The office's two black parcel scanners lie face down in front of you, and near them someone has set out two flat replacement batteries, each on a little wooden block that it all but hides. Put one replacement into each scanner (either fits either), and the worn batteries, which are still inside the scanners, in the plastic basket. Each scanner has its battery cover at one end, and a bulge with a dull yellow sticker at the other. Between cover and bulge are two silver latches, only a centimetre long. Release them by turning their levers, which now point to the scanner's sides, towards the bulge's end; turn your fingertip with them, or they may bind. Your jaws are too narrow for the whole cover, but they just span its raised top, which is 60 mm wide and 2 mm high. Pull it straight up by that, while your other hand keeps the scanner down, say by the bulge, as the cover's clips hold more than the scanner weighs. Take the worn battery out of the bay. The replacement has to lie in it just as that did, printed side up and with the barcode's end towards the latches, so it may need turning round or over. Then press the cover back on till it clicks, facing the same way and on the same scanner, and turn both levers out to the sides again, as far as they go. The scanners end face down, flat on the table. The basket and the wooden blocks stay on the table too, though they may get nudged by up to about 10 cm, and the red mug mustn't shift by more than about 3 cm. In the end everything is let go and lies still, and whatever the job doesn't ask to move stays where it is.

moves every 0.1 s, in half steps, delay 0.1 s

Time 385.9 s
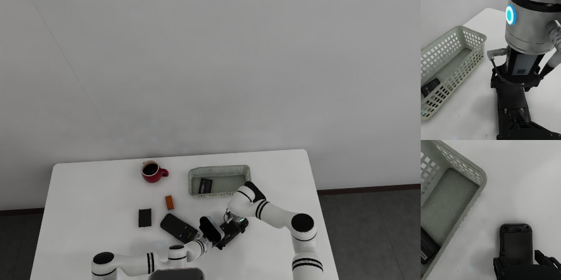C562 R527812319500600500562500422061e562705289 L515813308546582536562500422000e426732268

L495504502
L495504502
L495504502
L495504502
L495504502
L495504502
L495504502
L496504500
L496504500
L496504500
R496506503493498496500 L496504500
R495512504487498490500 L496504500
R487510502492500493500 L496504500
R489508496 L496504500
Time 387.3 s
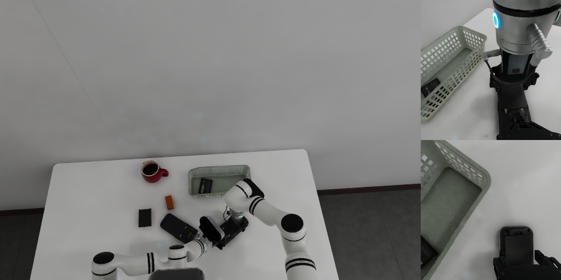C562 R527814320504600495563494422061e556707289 L515813308546581536562500422000e426732268

R497508498 L496504500
R499506497 L496504500
R500504496 L496504500
R505502496 L496504500
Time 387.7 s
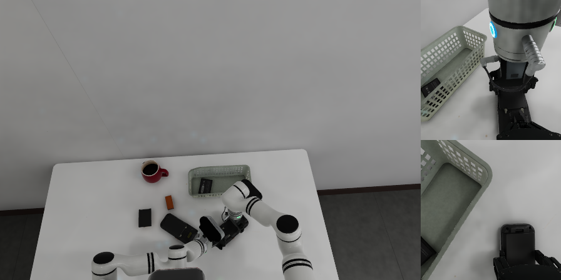C562 R526815319504600494563493422061e554708289 L515813308546581536562500422000e426732268

R506500497 L496504500
R506502497503500502500 L496504500
R505502498506500506500 L496504500
R505504498506498506500 L496504500
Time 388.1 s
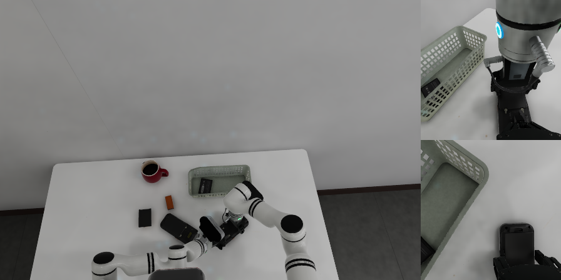C562 R526815318502600497562497422061e558707289 L515813308546581536562500422000e426732268

R504506500507498504500 L493504501
R503506499503500502485 L493504501
R503504499502500501485 L496504500
R504502497501500498488 L496504500
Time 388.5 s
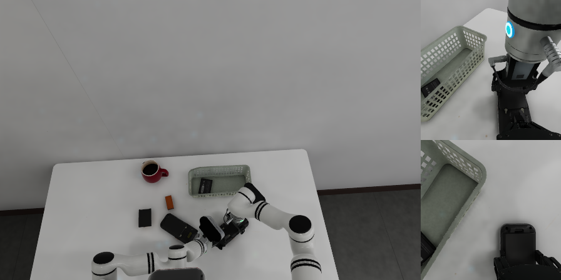C562 R526815319499600500563500422059e562707289 L515813308546581536562500422000e426732268

R504502497501500498488 L496504500
R503502499500498500488 L496504500
R503502499 L496504500
R504502497 L496504500
